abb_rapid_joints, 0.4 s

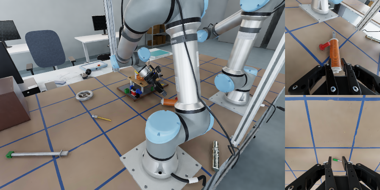R joints 77 -93 124 -128 -109 -105, 440 -425 158, 1 -34 -94, 100 3 0, 34. L joints -104 -110 -111 -88 62 128, 295 33 78, -66 -33 -68, -63 73 26, 34. Camera -235 641 579, 66 -52 -54, -63 -78 -1
T_ROB_R: MoveAbsJ [77.3,-93.3,123.9,-127.5,-109.0,-104.6], vmax, fine, tool0;
T_ROB_R: g_MoveTo 34.5;
T_ROB_L: MoveAbsJ [-103.6,-109.6,-111.2,-88.1,62.4,128.4], vmax, fine, tool0;
T_ROB_L: g_MoveTo 34.1;

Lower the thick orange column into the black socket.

T_ROB_R: g_MoveTo 33.8;
T_ROB_L: MoveAbsJ [-105.3,-110.5,-114.4,-83.3,61.3,126.8], vmax, fine, tool0;
T_ROB_L: g_MoveTo 62.5;
